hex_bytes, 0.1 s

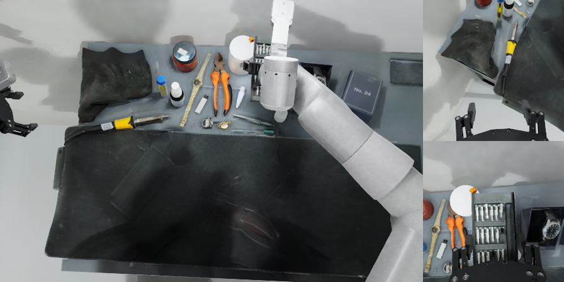R 125 1045 449, 3 87 50, 100 1 -8, 67. L -391 1006 333, 51 82 27, 47 0 -88, 70. Camera 1208, 0 97 26, 100 0 0

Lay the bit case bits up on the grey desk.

7E68218AE7AB80C8AE335800800800800800800000
